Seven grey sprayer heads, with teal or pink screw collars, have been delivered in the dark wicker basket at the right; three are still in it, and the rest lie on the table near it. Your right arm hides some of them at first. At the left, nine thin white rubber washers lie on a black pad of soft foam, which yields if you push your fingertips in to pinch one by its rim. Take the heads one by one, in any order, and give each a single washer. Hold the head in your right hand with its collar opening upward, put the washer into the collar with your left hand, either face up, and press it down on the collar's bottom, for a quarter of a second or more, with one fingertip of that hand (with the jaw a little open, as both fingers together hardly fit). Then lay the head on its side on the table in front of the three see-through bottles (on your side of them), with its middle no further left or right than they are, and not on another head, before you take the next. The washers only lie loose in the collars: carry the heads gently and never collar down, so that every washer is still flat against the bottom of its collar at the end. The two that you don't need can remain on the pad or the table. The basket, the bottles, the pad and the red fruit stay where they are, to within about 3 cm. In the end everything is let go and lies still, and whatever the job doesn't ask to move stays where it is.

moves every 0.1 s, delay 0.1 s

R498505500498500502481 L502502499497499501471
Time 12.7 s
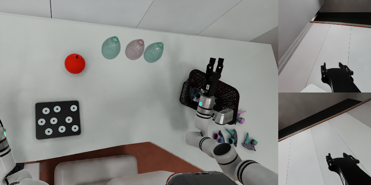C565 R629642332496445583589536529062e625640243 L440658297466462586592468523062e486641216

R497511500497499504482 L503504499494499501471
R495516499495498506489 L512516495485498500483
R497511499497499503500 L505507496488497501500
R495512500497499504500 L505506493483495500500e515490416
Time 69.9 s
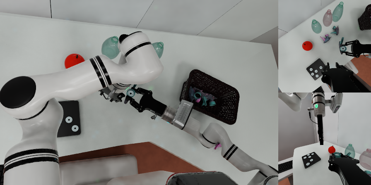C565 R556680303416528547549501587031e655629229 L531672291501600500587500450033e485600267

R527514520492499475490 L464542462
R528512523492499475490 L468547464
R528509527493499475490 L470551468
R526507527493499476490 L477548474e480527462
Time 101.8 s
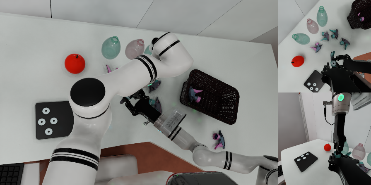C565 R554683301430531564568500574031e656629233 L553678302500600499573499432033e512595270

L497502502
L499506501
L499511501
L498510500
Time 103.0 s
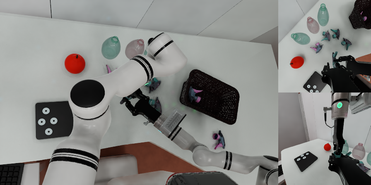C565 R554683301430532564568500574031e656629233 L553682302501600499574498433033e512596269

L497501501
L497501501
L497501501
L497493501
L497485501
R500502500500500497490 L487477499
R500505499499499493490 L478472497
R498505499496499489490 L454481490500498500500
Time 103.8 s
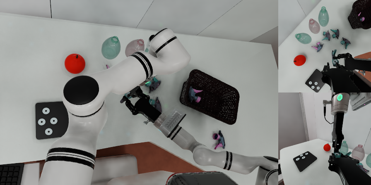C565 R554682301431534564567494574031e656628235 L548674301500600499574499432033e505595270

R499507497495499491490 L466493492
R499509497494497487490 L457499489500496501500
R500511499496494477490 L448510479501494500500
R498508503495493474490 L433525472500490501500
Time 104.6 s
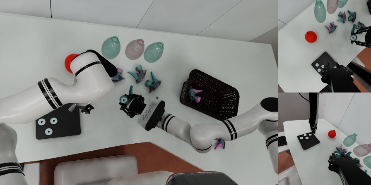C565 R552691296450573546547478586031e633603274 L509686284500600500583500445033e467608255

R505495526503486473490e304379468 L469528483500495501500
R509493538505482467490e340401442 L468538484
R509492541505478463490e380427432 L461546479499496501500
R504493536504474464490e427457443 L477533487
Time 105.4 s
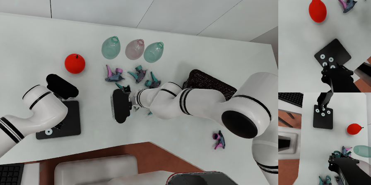C565 R551697300490597521474477594031e573567266 L490708274500600500587500451033e455617235

R504521500490475483490
R507530499493484487490
R505537495495493493490
R505532492496497496490
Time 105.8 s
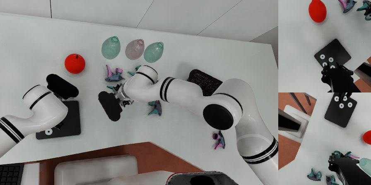C565 R550708301506599510442495582031e575585269 L490708274500600500587500451033e455618235

R504523495
R502516498
R502512499
R502507499e504506501
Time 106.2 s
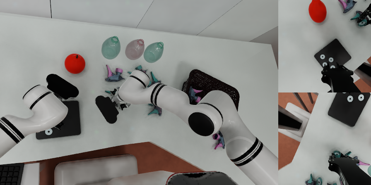C565 R551715300507599509442497582031e576596268 L490708274500600500587500451033e455617235

R503502499e503500503
R502500501
hold
hold
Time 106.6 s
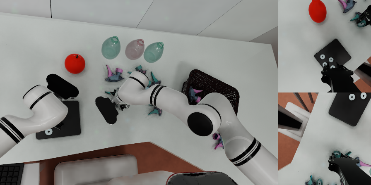C565 R551716300507599509442497582031e576597268 L490708274500600500587500451033e455617235

hold
hold
hold
hold
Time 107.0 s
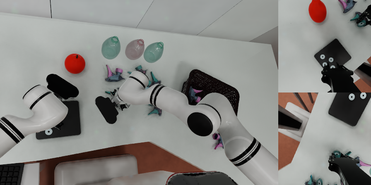C565 R551716300507599508442497582031e576598268 L490708274500600500587500451033e455617235

hold
R501500500500500500514
R501500500500500500510
R500500500501500500508
hold
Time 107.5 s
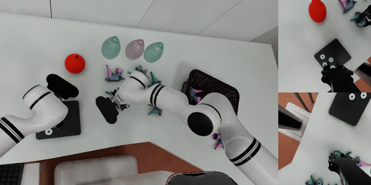C565 R551716300507599509443497582040e576597268 L490708274500600500587500451033e455617235

hold
hold
R500492500
R499484499
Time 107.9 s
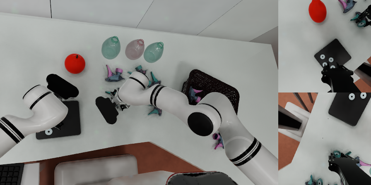C565 R552715299508599509442497582040e576593269 L490708274500600500587500451033e455617235

R506470502500494501500
R516460502499488500500
R534452510500479499500
R546451513500471499500
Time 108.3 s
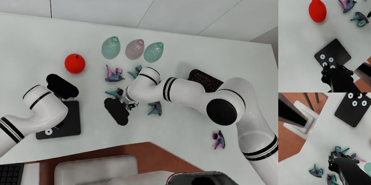C565 R558703299507599508431500572040e580579273 L490708274500600500587500451033e455617235

R557455513499467498500
R558459514499466499500
R564469512499466499500
R567477512499464499500
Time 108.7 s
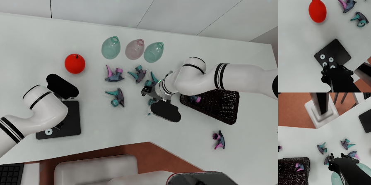C565 R582686303507599509403504526040e600559278 L490708274500600500587500451033e455617235

R571485511499463498500
R571491510499464498500
R572496509499464497500
R574499508499464497500
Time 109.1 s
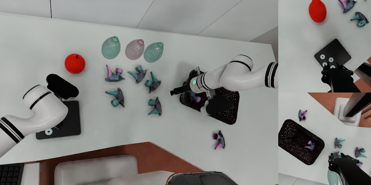C565 R614681308504599511410509457040e631555276 L490708274500600500587500451033e455617235

R574507507498465497500e562517481
R575514508499466496500
R559531502499474497500
R541543499499482498500
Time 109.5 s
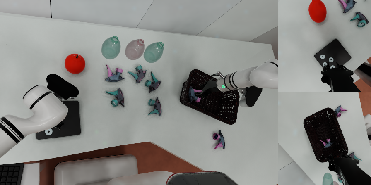C565 R639685312504599512442512419040e650561271 L490708274500600500587500451033e455617235

R517537496498488499500
R507525496499495500500
R498512500
R499504499
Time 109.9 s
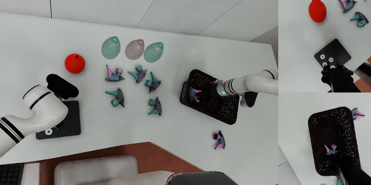C565 R648697312503599512456512411040e655572271 L490708274500600500587500451033e455618235

R498500500
hold
R498500500
R498500500
R498500500
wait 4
R503504499498500501500 L501503501
R507508499496500502500 L502506503
R515516495493501502500 L504511505
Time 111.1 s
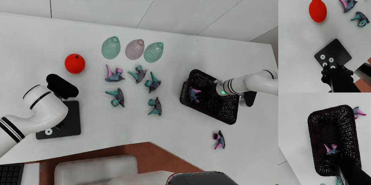C565 R648698313501600510457510410040e655576271 L490709275500600500587500451033e456618236

R517522492491501504500 L504515506
R512524491492501503500 L504514504
R506523491495501502500 L503512502
R499520495 L502510501
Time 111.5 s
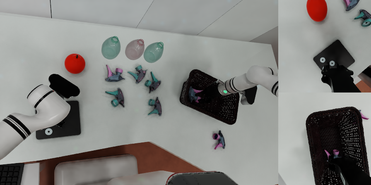C565 R653707311498600501458500409040e655587271 L491715277500600500587500451033e459620237

R500518497 L501508500
R499516497 L501504500
R499514498
R500508499499501500460 L501501500500500500488
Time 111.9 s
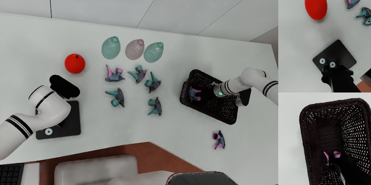C565 R654713311497600501457499410040e653593271 L491717277500600500587500451033e460621237

R499502498499501500460 L501501500500500500489
R499500499500500500469 L500501500500500500493
R500500499500499500469
R501500499500500500469
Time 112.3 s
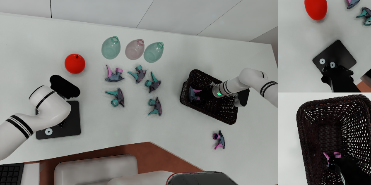C565 R653714311497600500457499410031e653595271 L491717277500600500587500451025e460621237

hold
R502494499 L500494499500500500507
R501488499 L500488499
R502479502 L499477501
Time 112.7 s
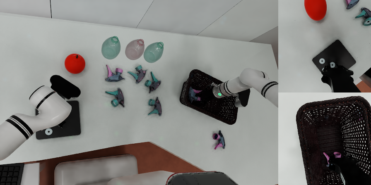C565 R653712310497600500456498410031e654592271 L492715276500600500587500451025e459620237

R502474503 L499469502
R503464502 L499472502
R502457501 L499478501
R503452503 L499488501
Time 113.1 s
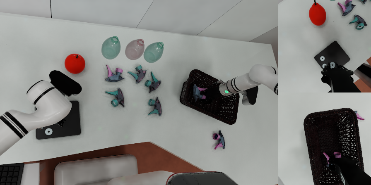C565 R653698310496600500456498410031e657581269 L491705276500600500587500451025e456617238

R503452503 L499495501
R503464502
R501477502
R499490501
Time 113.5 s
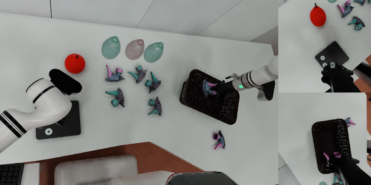C565 R654685310497600500457499410031e659571267 L491704277500600500587500451025e456616238

R499496501
hold
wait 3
R496499500500505500490 L501499501
R493498500500510500490 L503497501
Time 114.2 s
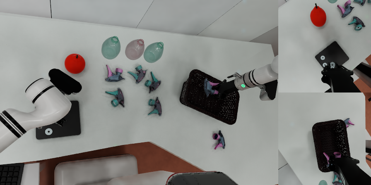C565 R653683310497600500453499412031e659568267 L491703277500600500587500451025e456615239

R487497500501521501490 L506492503500502500500
R481495499501531503490 L509489504
R474493498501538505490 L512485505500503500500
R471492499502545505490 L515482505500504500500
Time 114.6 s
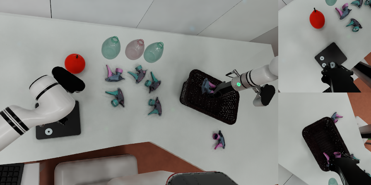C565 R647681309494600502424497435031e658565266 L494700277499600500586500449025e457614241

R468492499502545507490 L520478507500504499500
R467492501502543509490 L523476508500505499500
R467493500501544510490 L526474509501505500500
R464494499501543512490 L528474509501505500500
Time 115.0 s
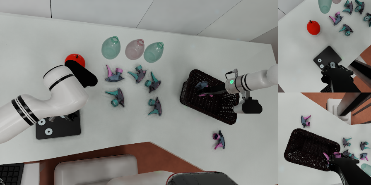C565 R633679308487599509401487501031e656558265 L501691280500600500584500445025e461611248

R462494499501541514490 L529475509500506500500
R462494499500540516490 L529476510500505500500
R460495500500539518490 L530477510500504500500
R460496499499538520490 L531478510500504500500
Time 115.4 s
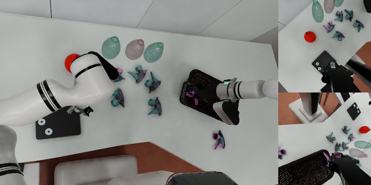C565 R617677306474594521427467559031e654554265 L512680284499600500580500440025e469607258

R459497497498536522490e506510501 L532479510500504499500
R460500495498535524490 L533481510500504499500
R459502494497531526490 L534483510500504500500
R462504492496530527490 L535484510500504500500
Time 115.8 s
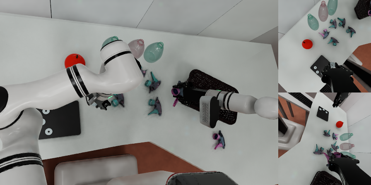C565 R595674306455581539488452587031e658563264 L527671289500600500577500436025e482601266

R463507491495527528490e522558493 L536487510500503500500
R459508489495523530490e519569487 L536489510
R457507491497519531490 L536491510500503500500
R458508490497518532490 L535493510
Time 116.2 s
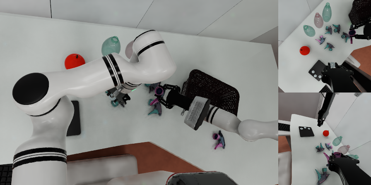C565 R580675305442563552534460585031e665585259 L539667293499600499575500434025e494596270

R458510489498515532490 L531496508
R456509489499511533490 L527498507
R460509489500507529490e472561467 L521499506
R462506490502504524490e464544491 L518499505
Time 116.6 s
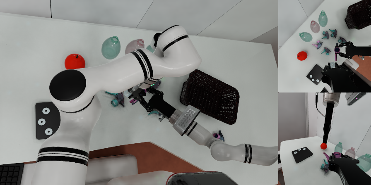C565 R562678302430530565565491575031e662619241 L551665297500600499574500433025e506591271

R471499495504502516490 L512500503
R481497497503501510490 L508500502
R492499499501500505490 L503501501
R497499499
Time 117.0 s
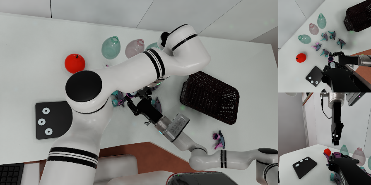C565 R554678301427516567568500574031e654629239 L555665298500600499574500433025e511590271

R499500500
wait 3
L502508502
L503516503500501499500
L502520503
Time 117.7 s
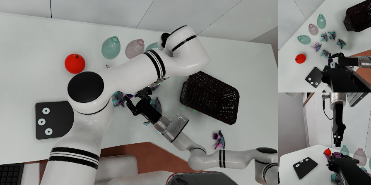C565 R554678301427516567568500574031e653629240 L556668299500600500573499432025e512591271

L500520503499499500500
L500516501
L500513500
L500507500
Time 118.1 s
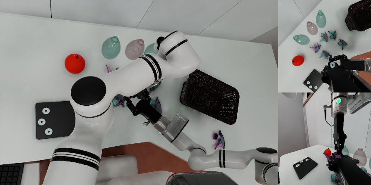C565 R554678301427516567568500574031e653629240 L556675299501600499574499432025e513594270

L499503500
hold
hold
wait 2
L499500500500500500514
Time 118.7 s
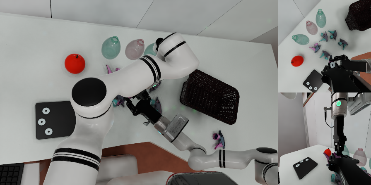C565 R554678301427516567568500574031e653629240 L556675299501600499574499433025e513595270

L500500500500500500508
hold
hold
hold
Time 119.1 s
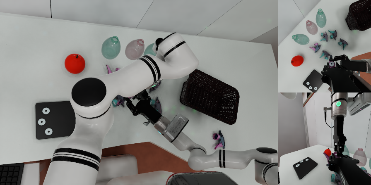C565 R554678301427516567568500574031e653629240 L556676299501600499574499433033e513595270

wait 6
L496499502
L493498505
L489498508
L488499508
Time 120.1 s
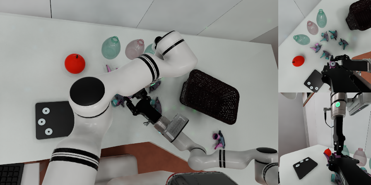C565 R554678301427516567568500574031e653629240 L554675301500600499573499432033e512594270

L493500505
L498502502
L500506500
L500511499
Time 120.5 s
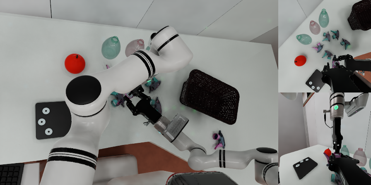C565 R554678301427516567568500574031e653629240 L552676303501600499574499432033e511594270

L499511499
L500508499
L500504499
L499502499
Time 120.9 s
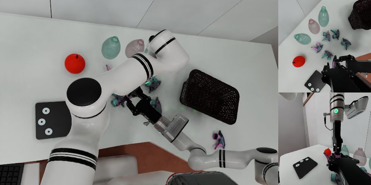C565 R554679301427516567567500574031e653629240 L552679302501600499574499432033e511596270

R500498500
R500498501
R500498500
R500498500
R500498500
R499498500
R499498501
hold
L499494500
L499488500
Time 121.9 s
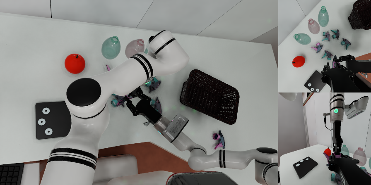C565 R554678301427516567567500574031e653629240 L552678302500600499574499432033e510595270

L492479499
R501505499 L485473498
R501507498497500497490 L463478495
R501508497494500495490 L447484490500498500500
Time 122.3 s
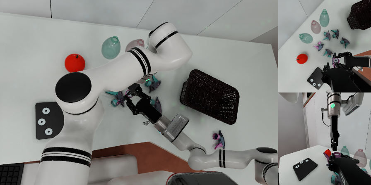C565 R553678301427516567567500574031e654629239 L547670301501600499573499432033e504594271

R500508496488500492490 L437505487499494500500
R500513493484500489490 L438521485500492500500
R500512492482501490490 L437529483500491501500
R500511491485501494490 L463517490500494500500
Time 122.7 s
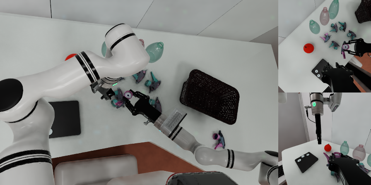C565 R553681300431536563568501574031e656626239 L523674295501600499578499438033e481600267

R499511492484500491490e494477551 L464518490500494500500
R499514492482500486490 L454528487501494500500
R497511495481501485490 L440538484500492502500e462523461
R497512494481500485490 L446542484500493501500e470523460
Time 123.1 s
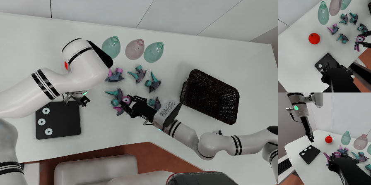C565 R553687296440561551570509571031e651615259 L505684290500600500583500444033e467607256

R497511493481500485490e375376590 L450545485500494500500
R497507499484499484490e331359551 L459543487500496500500
R499506506484498480490e324370504 L466539489499496500500
R503506513483499475490e354397476 L480527494
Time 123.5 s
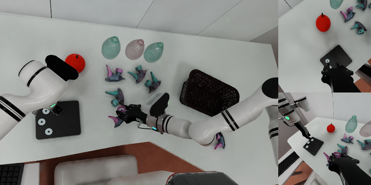C565 R550695286450582527572522566031e616585281 L485704284500600500586500450033e457615241

R508507517482500471490e389429463 L488518496
R503509514483500473490e428471467 L497508499
R499516500483499478490e460510482 L498503498
R502529492488499487490
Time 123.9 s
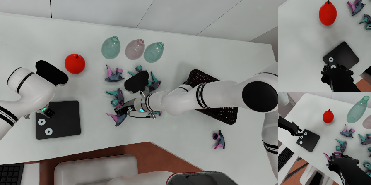C565 R550700290482598504579513561031e585570275 L482708283500600499587500451033e456616238

R503538492493500493490
R505533493496500497490
R502523495e506524504
R503516499
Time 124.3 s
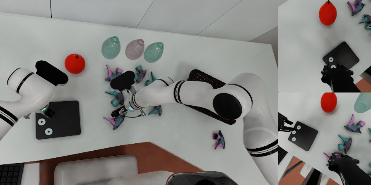C565 R551712288487599498579512560031e582581274 L482708283500600499587500451033e456617238

R502512500
R502507499
R502503500
hold
